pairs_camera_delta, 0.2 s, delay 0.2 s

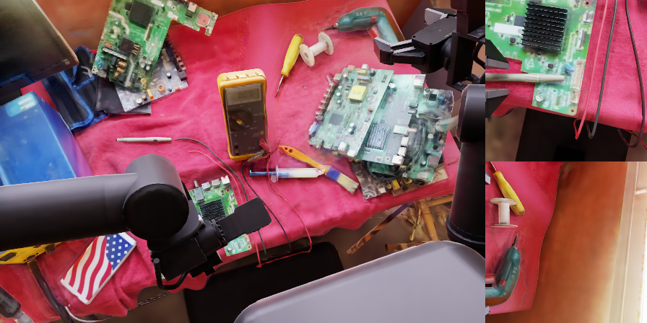R 277 -244 683, -44 -55 71, 85 -50 13, 107. L -75 171 725, 0 26 97, 47 86 -23, 21. Camera 776, 0 -26 -97

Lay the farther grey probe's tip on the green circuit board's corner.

L: position x=-33 y=-57 z=-22 rotation rx=+0.5 ry=+1.4 rz=+5.1 grip=+13
